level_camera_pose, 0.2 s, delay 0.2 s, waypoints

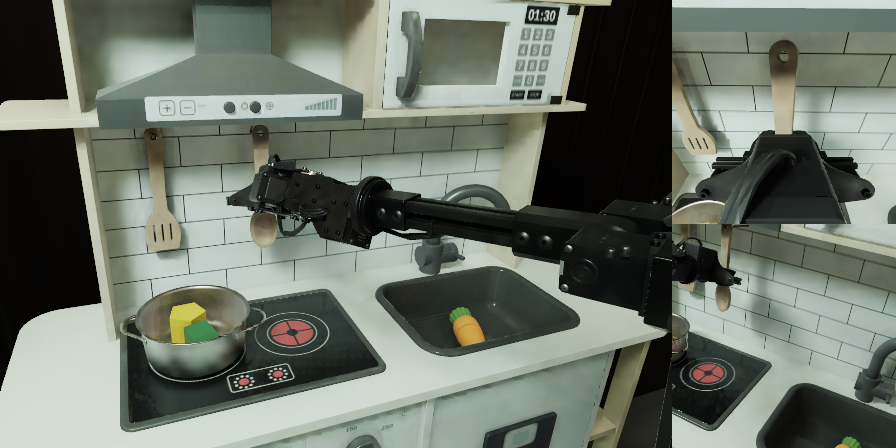R -80 200 567, -35 33 88, 93 0 38, 16. Camera 358, 1 38 93, 100 -4 0
R480550392465533588593500538016

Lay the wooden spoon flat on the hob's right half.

R480550392464532588593500538000
